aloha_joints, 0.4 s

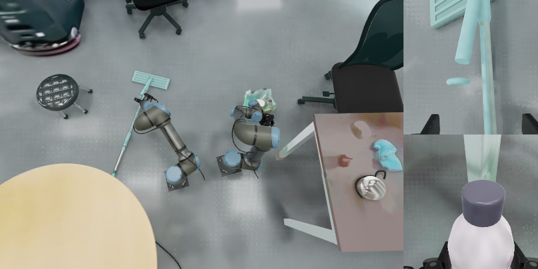R joints -113 -97 -131 -76 51 136, 145 -598 265, -66 -41 -63, -53 85 0, 62. L joints -70 -151 -94 18 94 59, 787 368 85, 63 26 -73, -41 -69 -60, 87. Camera -284 89 1960, 31 -9 -95, -27 -96 0
[-1.225, -2.637, -1.637, 0.306, 1.634, 1.033, 1.00, -1.969, -1.695, -2.279, -1.318, 0.895, 2.380, 0.71]

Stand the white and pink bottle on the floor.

[-1.225, -2.637, -1.637, 0.306, 1.634, 1.033, 1.00, -1.833, -1.972, -2.456, -1.145, 0.909, 2.659, 0.26]
